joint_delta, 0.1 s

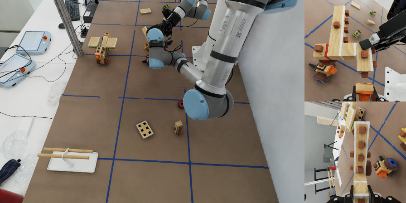R joints 10 -63 100 -33 61 119, 380 27 203, 62 61 -49, -37 -32 -87, 32. L joints -37 -112 -98 -146 -136 -27, 350 118 188, -20 -64 -74, -85 -26 45, 31. Camera 385 1124 1007, 2 -57 -82, -100 -4 0

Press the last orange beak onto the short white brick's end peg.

R500500500500500500468 L501498503499500498469
